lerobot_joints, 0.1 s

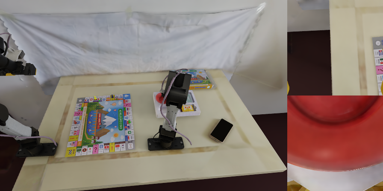R joints -20 90 55 -54 1 -67, 243 -437 57, 1 -1 -100, 74 -67 2, 39. L joints 12 76 99 -83 7 11, 275 390 328, 52 0 -85, -1 -100 0, 94. Camera -437 -198 863, 70 -4 -72, -5 -100 1
{"right_j1.pos": -19.6, "right_j2.pos": 89.8, "right_j3.pos": 54.6, "right_j4.pos": -54.1, "right_j5.pos": 0.7, "right_j6.pos": -67.2, "right_grip.pos": 41, "left_j1.pos": 12.2, "left_j2.pos": 75.6, "left_j3.pos": 98.8, "left_j4.pos": -82.7, "left_j5.pos": 6.8, "left_j6.pos": 11.3, "left_grip.pos": 100}

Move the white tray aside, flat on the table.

{"right_j1.pos": -24.2, "right_j2.pos": 94.1, "right_j3.pos": 55.7, "right_j4.pos": -52.6, "right_j5.pos": 0.8, "right_j6.pos": -71.9, "right_grip.pos": 35, "left_j1.pos": 12.2, "left_j2.pos": 75.6, "left_j3.pos": 98.8, "left_j4.pos": -82.7, "left_j5.pos": 6.8, "left_j6.pos": 11.3, "left_grip.pos": 100}
